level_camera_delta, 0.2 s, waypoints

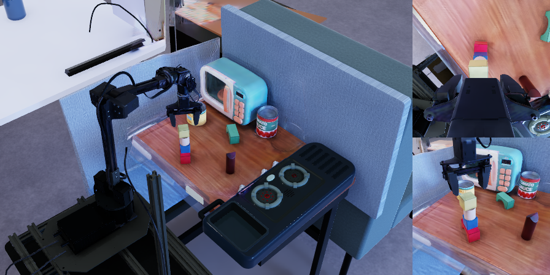R -68 912 1078, -1 100 -1, 99 1 14, 56. Camera 1058, 0 67 74, 100 1 0

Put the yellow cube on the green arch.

R496503503500496499500
